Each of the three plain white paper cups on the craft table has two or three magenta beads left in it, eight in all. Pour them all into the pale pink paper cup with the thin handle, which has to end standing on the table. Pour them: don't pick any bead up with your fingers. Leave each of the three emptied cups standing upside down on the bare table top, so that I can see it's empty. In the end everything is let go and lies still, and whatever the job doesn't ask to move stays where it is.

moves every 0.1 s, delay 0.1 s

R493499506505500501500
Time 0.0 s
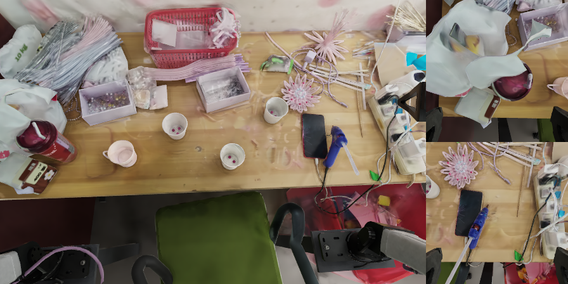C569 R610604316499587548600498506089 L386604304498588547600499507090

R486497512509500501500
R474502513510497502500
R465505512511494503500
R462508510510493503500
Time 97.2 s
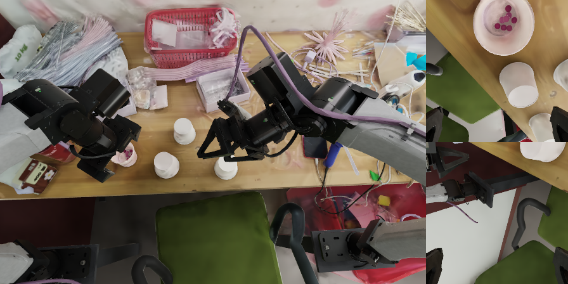C569 R505619290426561472559579516088 L450641296510599501549494587089

L497501506504502503500
L497501506504502503500
L498501506504502503500
L498501506504502502500
L498500505503502502500
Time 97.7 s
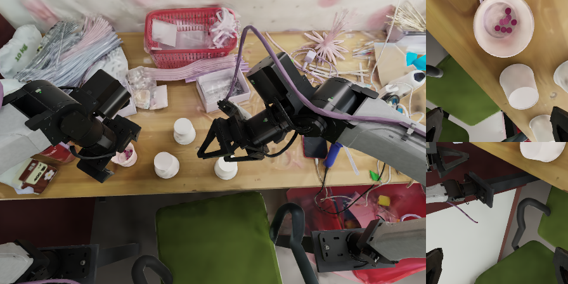C569 R505619290426561472559579516088 L450641296509600502550494586089

L499500504
L499499502
hold
hold
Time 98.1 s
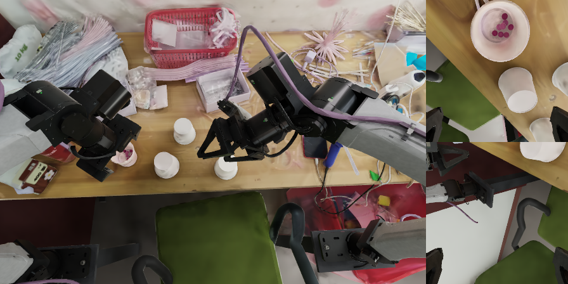C569 R505619290426561472559579516088 L449641297508600504551493585089

hold
hold
hold
hold
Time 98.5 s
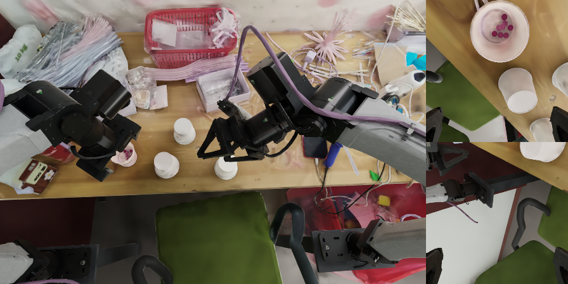C569 R505619290426561472559579516088 L449641297507600504552493585089

hold
hold
hold
hold
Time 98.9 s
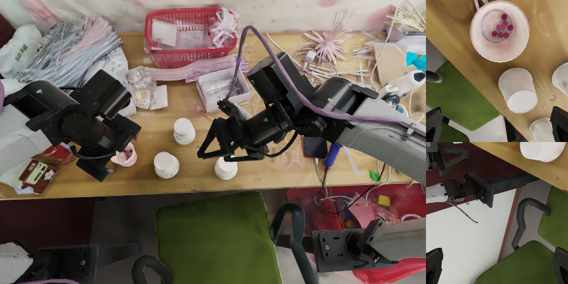C569 R505619290426561472559579516088 L449641297507600504552493585089

hold
hold
hold
hold
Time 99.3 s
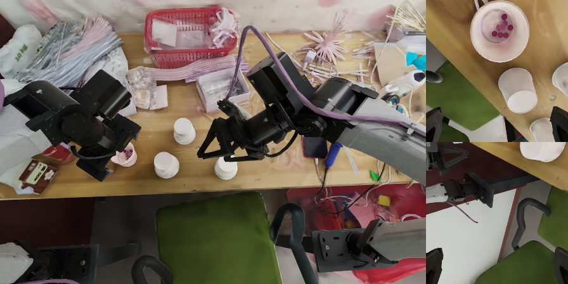C569 R505619290426561472559579516088 L449641297507600504552493585089

done
